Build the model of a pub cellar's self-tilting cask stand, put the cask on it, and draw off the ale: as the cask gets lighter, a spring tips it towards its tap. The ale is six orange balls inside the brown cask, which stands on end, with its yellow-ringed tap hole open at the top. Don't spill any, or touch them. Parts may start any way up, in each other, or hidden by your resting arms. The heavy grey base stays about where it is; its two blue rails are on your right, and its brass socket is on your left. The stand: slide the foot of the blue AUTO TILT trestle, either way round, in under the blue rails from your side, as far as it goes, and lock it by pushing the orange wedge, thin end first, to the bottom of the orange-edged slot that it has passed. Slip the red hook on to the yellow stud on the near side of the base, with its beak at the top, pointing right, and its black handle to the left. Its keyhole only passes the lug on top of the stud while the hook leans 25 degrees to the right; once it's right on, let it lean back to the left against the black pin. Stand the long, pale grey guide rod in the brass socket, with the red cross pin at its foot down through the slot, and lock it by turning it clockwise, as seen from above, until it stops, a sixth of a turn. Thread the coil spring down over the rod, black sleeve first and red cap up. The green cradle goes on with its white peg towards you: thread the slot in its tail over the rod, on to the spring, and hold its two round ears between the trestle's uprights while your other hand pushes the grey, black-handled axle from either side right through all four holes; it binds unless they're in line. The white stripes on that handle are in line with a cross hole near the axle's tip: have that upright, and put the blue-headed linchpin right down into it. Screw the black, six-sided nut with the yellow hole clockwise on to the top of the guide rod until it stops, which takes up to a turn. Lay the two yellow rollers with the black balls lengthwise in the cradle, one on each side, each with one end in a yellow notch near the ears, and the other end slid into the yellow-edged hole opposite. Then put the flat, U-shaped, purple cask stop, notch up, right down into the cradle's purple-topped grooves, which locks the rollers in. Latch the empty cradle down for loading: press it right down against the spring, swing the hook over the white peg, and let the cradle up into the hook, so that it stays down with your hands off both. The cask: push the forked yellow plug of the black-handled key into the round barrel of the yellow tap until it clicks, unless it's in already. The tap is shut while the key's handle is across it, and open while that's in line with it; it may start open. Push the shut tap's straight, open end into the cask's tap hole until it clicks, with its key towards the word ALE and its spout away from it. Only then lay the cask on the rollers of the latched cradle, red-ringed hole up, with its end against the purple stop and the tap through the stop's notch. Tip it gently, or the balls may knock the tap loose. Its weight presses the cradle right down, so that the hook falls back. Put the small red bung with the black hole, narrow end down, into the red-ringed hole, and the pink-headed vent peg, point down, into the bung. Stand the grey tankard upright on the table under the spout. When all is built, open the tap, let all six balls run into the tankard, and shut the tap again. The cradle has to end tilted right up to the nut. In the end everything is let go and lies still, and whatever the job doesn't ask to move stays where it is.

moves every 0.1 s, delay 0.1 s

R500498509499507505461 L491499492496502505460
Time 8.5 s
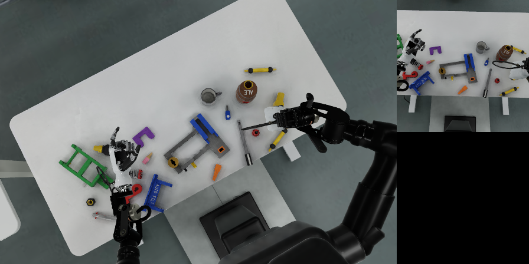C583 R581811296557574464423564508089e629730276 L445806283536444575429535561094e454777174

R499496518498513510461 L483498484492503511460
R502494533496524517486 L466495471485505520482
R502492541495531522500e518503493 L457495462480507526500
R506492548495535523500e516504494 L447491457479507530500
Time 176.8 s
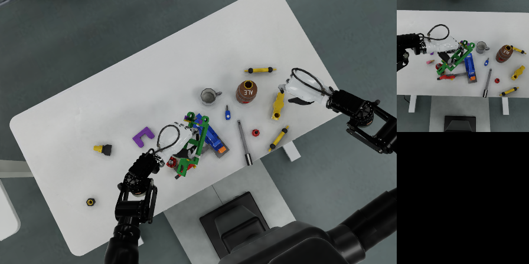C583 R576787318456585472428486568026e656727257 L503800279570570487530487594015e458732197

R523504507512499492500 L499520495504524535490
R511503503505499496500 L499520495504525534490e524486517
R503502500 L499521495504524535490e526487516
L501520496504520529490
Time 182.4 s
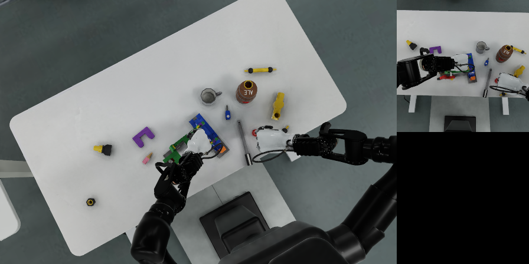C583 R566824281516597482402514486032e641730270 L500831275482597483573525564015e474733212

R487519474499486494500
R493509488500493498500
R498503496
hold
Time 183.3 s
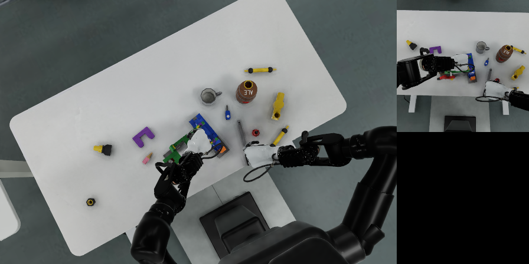C583 R559833271524596486406520471032e628735277 L500831275482597483573525564015e474733212

R478530484
R486529485
R494525489
R500521495e485510502
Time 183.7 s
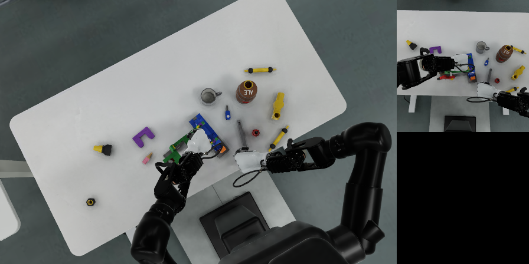C583 R553845267525596486406520471032e618744280 L500831275482597483573525564015e474733212

R501517496e487506502
R497507499500499500465
R499502499499499500465
R500500500499500500485
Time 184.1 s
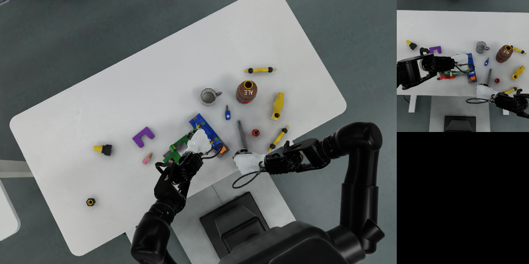C583 R553849266525596486407520470020e614746280 L500831275482597483573525564015e474733212

R500500500500500499485
R500500501500501499485
hold
hold
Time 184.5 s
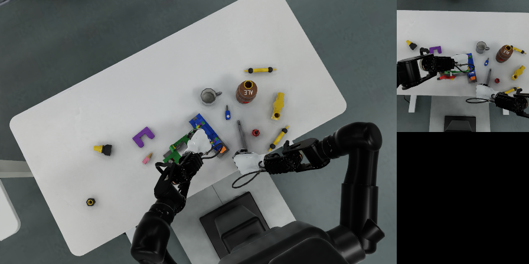C583 R553849266525596485407520471020e614746280 L500831275482597483573525564015e474733212

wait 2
R500486500
R500472500
R497467502
R498470504
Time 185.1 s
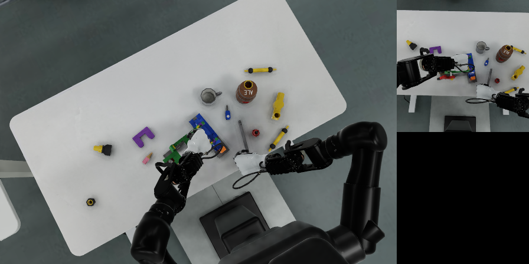C583 R554843265527595484407521471020e616742280 L500831275482597483573525564015e474733212

R498482503
R498493502
hold
hold
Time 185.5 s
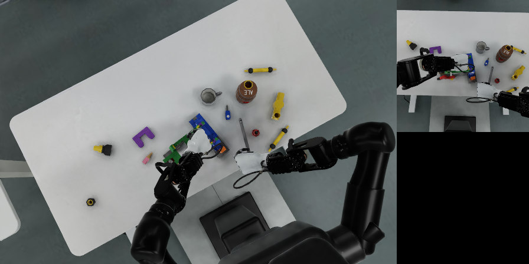C583 R553837266526595485407521471020e618736279 L500831275482597483573525564015e474733212

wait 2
R496492496500497501490e501494499
R490474487500490503490e500482497
R487455475500482503490e500467493
R490444467502477503490e501458488
R496444465504475502490e503457485
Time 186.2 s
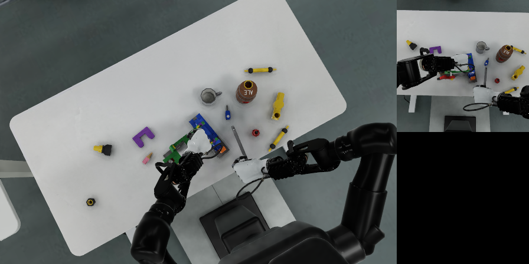C583 R551825257527596489413518454020e618729278 L500831275482597483573525564015e474733212

R503455471505478501490e504464484
R504472482504486501490e504476488
R501488494502494500490e502490495
R500497500
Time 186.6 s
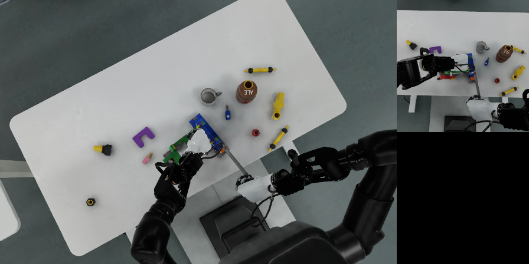C583 R552810246527596500428520434020e620716273 L500831275482597483573525564015e474733212

hold
hold
hold
R500515500
R500530500
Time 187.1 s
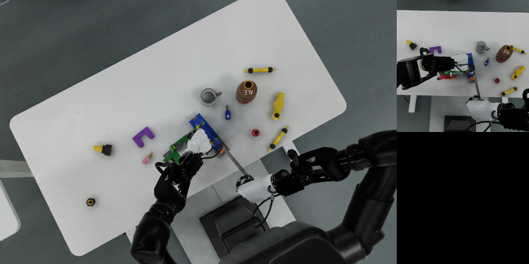C583 R551811247527596501428521434020e618718274 L500831275482597483573525564015e474733212

R501544497
R501551496
R501542495
R501529496e478515505
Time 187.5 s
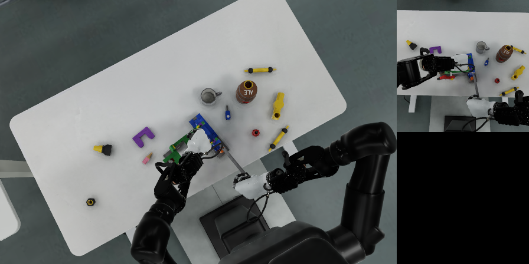C583 R551827248527596501428521434020e612726278 L500831275482597483573525564015e474733212

R500514498e485504501
R498503497
R498500498
hold
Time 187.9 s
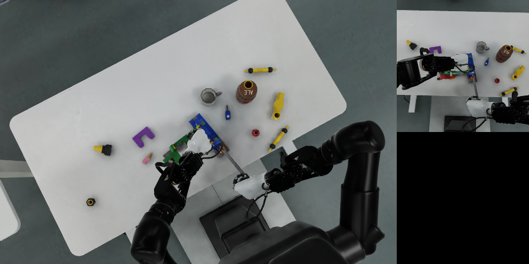C583 R551832247528596500428521434020e607729279 L500831275482597483573525564015e474733212

hold
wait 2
R499500501
R499500502
R499500502
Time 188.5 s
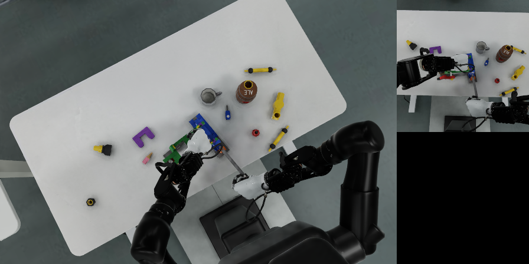C583 R551832248527596500428521434020e606729278 L500831275482597483573525564015e474733212

R498499502e491493498
R498499502e489491497
R496498502
R498500502
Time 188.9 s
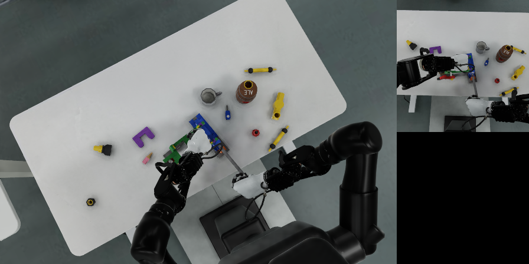C583 R550832248527596500428520434020e604727278 L500831275482597483573525564015e474733212

R499500502
R499500502
Re491494497
R499500502e489493496
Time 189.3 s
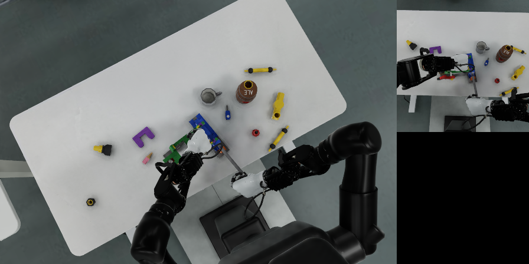C583 R550832249528596500428521434020e603727278 L500831275482597483573525564015e474733212

R496499502
R497500502
R499500502
R499499502
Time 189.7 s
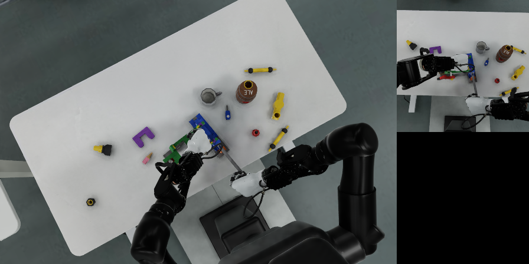C583 R549832250527596500428521434020e601725277 L500831275482597483573525564015e474733212

R498499502e493495497
R498500502e491494497
R497500502
R498500502
